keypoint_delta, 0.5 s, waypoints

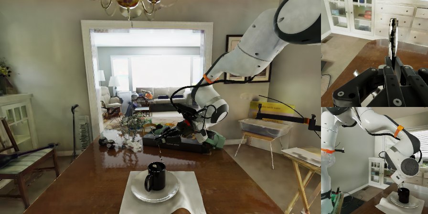R -13 266 598, -89 28 -36, -38 -2 92, 11. Camera 514, 0 20 98, 100 1 0

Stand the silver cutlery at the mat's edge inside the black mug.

R492506514493489507501490487
